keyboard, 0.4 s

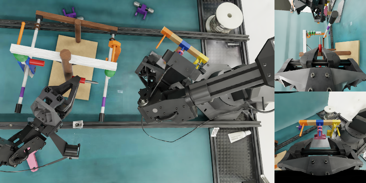R 241 628 227, 46 52 72, 85 -1 -53, 67. L -19 586 150, 60 9 80, -2 99 -11, 12. Camera 758, 22 95 22, 98 -22 0

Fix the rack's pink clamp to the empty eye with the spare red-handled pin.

R> d5 f5 w7 L> x12
